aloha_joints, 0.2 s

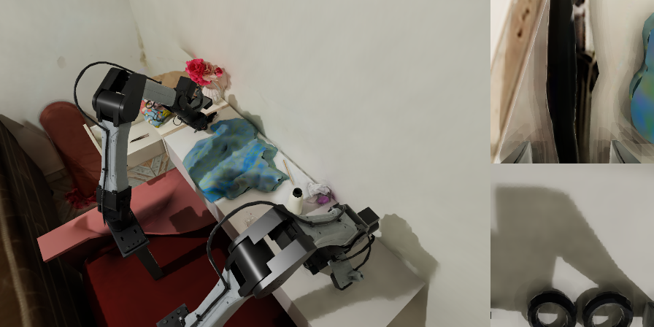R joints -6 125 90 -55 -10 89, 406 -224 127, 1 17 -99, -100 9 0, 83. L joints 32 121 75 -16 7 13, 423 448 127, 47 15 -87, 29 -96 0, 43. Camera 47 -360 935, 38 51 -77, 80 -60 0
[0.559, 2.107, 1.312, -0.274, 0.127, 0.229, 0.44, -0.101, 2.179, 1.568, -0.961, -0.170, 1.557, 0.85]

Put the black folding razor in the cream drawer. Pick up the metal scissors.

[0.559, 2.113, 1.307, -0.286, 0.126, 0.226, 0.44, -0.091, 2.183, 1.550, -0.965, -0.175, 1.556, 0.84]
